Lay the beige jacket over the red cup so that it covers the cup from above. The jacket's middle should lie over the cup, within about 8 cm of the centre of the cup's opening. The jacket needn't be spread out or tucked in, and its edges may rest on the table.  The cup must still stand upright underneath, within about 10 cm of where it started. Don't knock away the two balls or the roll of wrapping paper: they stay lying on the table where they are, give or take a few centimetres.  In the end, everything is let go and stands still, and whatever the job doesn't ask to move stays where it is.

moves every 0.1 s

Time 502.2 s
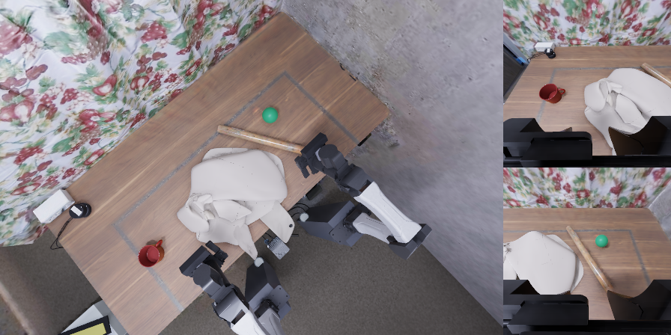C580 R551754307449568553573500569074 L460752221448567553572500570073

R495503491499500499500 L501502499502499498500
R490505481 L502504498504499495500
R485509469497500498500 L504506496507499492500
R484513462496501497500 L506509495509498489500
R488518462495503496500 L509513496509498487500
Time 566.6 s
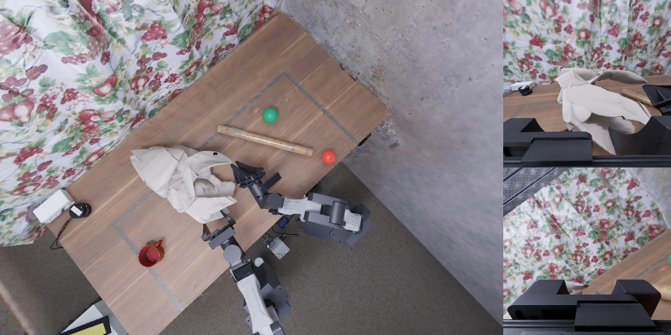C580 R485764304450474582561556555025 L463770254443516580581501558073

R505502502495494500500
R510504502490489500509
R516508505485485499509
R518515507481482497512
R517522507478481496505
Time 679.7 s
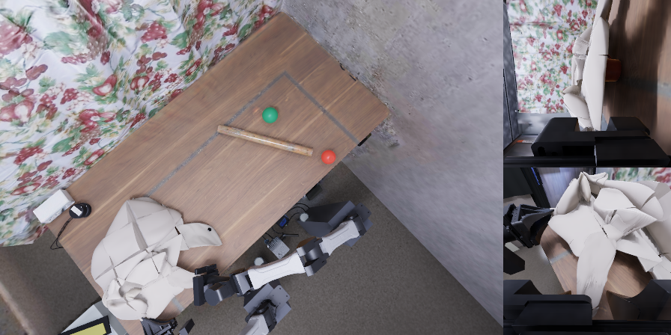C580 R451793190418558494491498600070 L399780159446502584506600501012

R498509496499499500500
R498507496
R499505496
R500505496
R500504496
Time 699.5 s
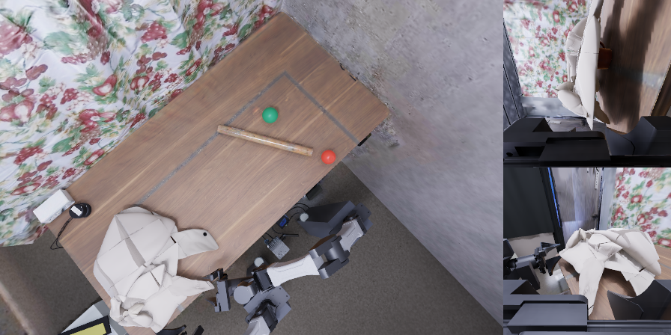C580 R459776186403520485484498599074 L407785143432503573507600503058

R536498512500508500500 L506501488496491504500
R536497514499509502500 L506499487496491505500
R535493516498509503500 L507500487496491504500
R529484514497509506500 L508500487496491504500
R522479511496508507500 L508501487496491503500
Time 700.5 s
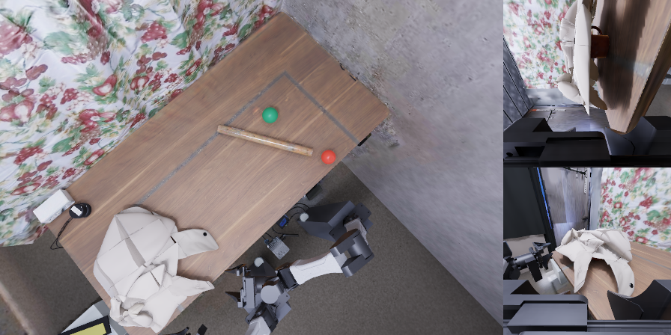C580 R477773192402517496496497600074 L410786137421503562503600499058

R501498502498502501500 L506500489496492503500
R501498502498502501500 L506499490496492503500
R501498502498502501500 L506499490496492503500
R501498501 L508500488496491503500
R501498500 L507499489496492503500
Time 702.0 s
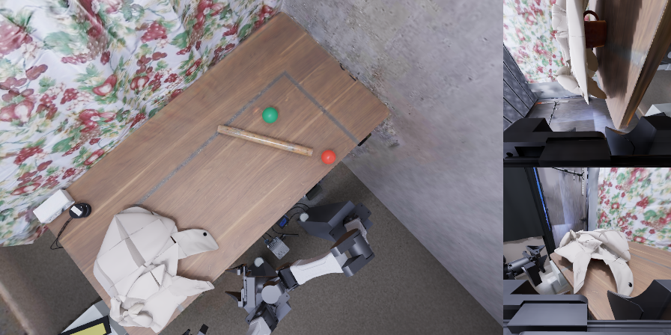C580 R478772193401516498498499600074 L412785132414503552499600493059

L500502501
L500502501
hold
hold
hold
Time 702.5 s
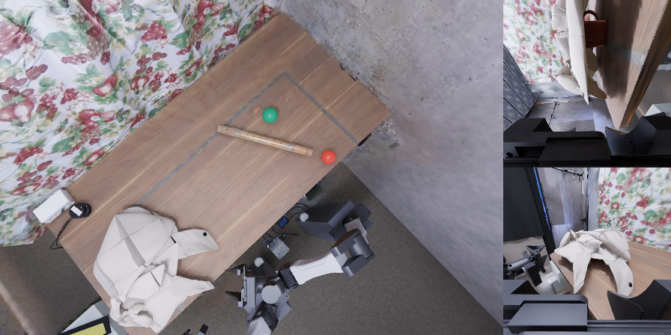C580 R478772193401516498498499600074 L412785132414503552499600493059

hold
hold
hold
hold
hold
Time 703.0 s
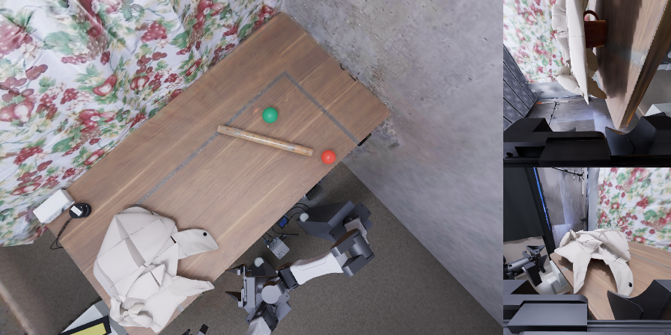C580 R478772193401516498498499600074 L412785132414503552499600493059

hold
hold
hold
hold
hold
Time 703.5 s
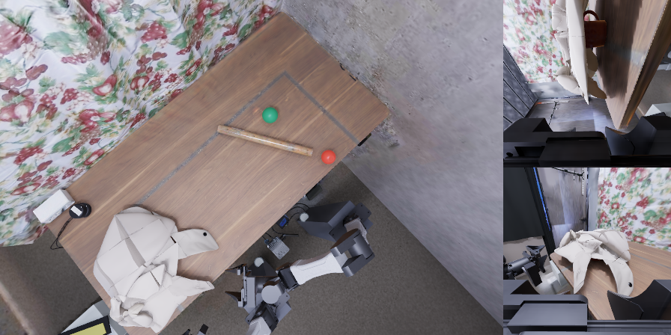C580 R478772193401516498498499600074 L412785132414503551499600493059

done
